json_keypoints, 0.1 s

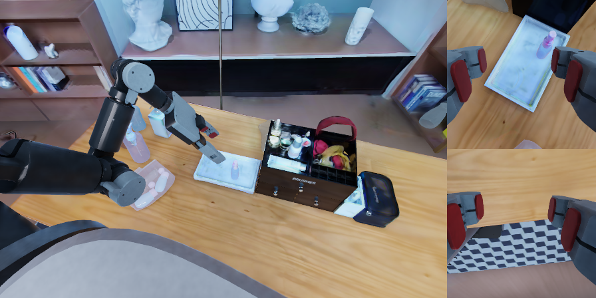R 335 -436 281, -2 -1 -100, -5 -100 1, 105. L 520 290 148, 34 -41 -85, -80 -60 -3, 106. Base. Head 27 52. Camera 73 36 790, 55 28 -79, 45 -89 -1
{"right": {"points": [336.9, -434.0, 400.9, 337.6, -373.2, 280.1, 331.9, -498.0, 281.8]}, "left": {"points": [479.4, 339.2, 249.7, 469.2, 252.2, 146.3, 570.3, 327.3, 149.9]}, "base": [0.0, 0.0, 0.000], "head": [0.466, 0.901]}

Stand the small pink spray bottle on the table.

{"right": {"points": [336.9, -434.1, 400.9, 337.6, -373.3, 280.1, 331.9, -497.9, 281.8]}, "left": {"points": [462.3, 291.8, 232.3, 441.7, 201.7, 133.1, 551.7, 263.2, 134.5]}, "base": [0.0, 0.0, -0.002], "head": [0.464, 0.900]}
